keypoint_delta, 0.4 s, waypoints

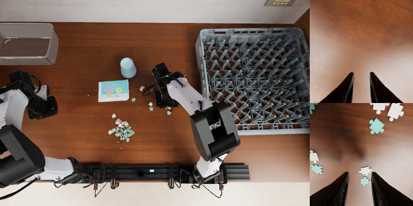R 64 850 267, 0 100 1, 100 -1 9, 32. L -423 814 214, -1 100 0, 94 1 34, 24. Camera 885, 1 95 30, 100 -1 0

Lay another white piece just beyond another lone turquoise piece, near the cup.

R378491591497499522499500474 L500500500496500498505501501
